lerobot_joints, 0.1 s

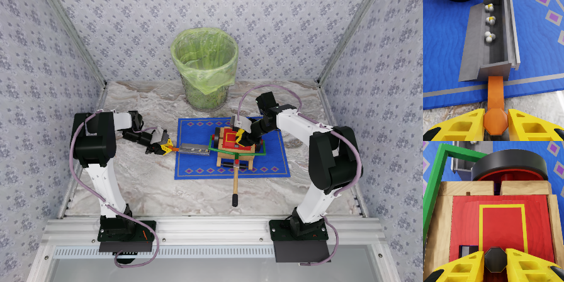R joints 16 103 69 -38 -35 -61, 339 -110 95, 9 61 -79, 99 -13 0, 17. L joints 2 122 71 -50 56 106, 334 185 27, -8 -82 -57, -99 11 -3, 17. Camera -112 -2 853, 50 0 -87, 0 -100 -1
{"right_j1.pos": 15.6, "right_j2.pos": 103.0, "right_j3.pos": 68.7, "right_j4.pos": -38.1, "right_j5.pos": -34.6, "right_j6.pos": -60.9, "right_grip.pos": 18, "left_j1.pos": 2.5, "left_j2.pos": 122.3, "left_j3.pos": 70.7, "left_j4.pos": -49.7, "left_j5.pos": 55.5, "left_j6.pos": 106.3, "left_grip.pos": 18}

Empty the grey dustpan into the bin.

{"right_j1.pos": 15.6, "right_j2.pos": 103.0, "right_j3.pos": 68.7, "right_j4.pos": -38.1, "right_j5.pos": -34.6, "right_j6.pos": -60.9, "right_grip.pos": 0, "left_j1.pos": 3.6, "left_j2.pos": 122.5, "left_j3.pos": 71.7, "left_j4.pos": -52.5, "left_j5.pos": 54.4, "left_j6.pos": 107.0, "left_grip.pos": 0}
